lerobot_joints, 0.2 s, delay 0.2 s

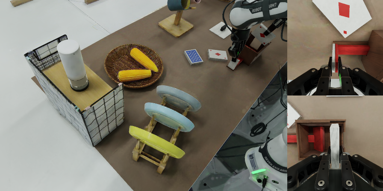R joints 13 -27 29 -150 6 135 41, 337 -97 144, 23 -1 -97, -7 -100 -1, 18. L joints -31 3 -4 -127 -11 115 -24, 374 102 66, -30 1 -95, -5 -100 0, 14. Camera 246 960 732, 35 -45 -82, -72 -69 7
{"right_j1.pos": 13.0, "right_j2.pos": -26.8, "right_j3.pos": 28.7, "right_j4.pos": -149.7, "right_j5.pos": 6.1, "right_j6.pos": 135.1, "right_j7.pos": 40.6, "right_grip.pos": 20, "left_j1.pos": -30.8, "left_j2.pos": 3.0, "left_j3.pos": -3.8, "left_j4.pos": -127.2, "left_j5.pos": -10.7, "left_j6.pos": 115.3, "left_j7.pos": -24.0, "left_grip.pos": 16}

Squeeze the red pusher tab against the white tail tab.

{"right_j1.pos": 12.7, "right_j2.pos": -24.4, "right_j3.pos": 28.3, "right_j4.pos": -147.9, "right_j5.pos": 7.3, "right_j6.pos": 133.1, "right_j7.pos": 40.6, "right_grip.pos": 0, "left_j1.pos": -30.9, "left_j2.pos": 3.0, "left_j3.pos": -3.9, "left_j4.pos": -127.6, "left_j5.pos": -11.0, "left_j6.pos": 115.1, "left_j7.pos": -24.1, "left_grip.pos": 0}
